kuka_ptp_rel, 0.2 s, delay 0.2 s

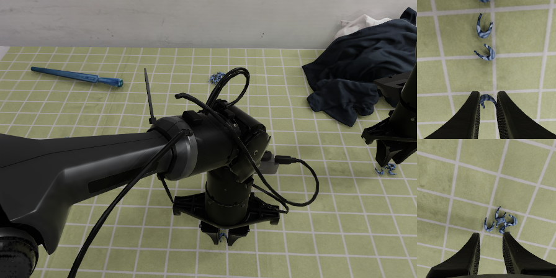R joints 0 120 -92 0 66 -14, 412 -306 43, -1 0 -100, 21 -98 0, 23. L joints -46 117 -86 -2 63 -42, 265 -3 35, -2 2 -100, -11 -99 -2, 14. Camera 11 18 525, 68 0 -73, 0 -100 -1

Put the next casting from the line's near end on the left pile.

R: PTP_REL {A1 0.01, A2 -0.15, A3 0.18, A4 0.00, A5 -0.26, A6 0.01}
R: GRIP(24.4)
L: PTP_REL {A1 0.24, A2 -0.07, A3 0.13, A4 -0.01, A5 -0.02, A6 0.28}
L: GRIP(0.0)
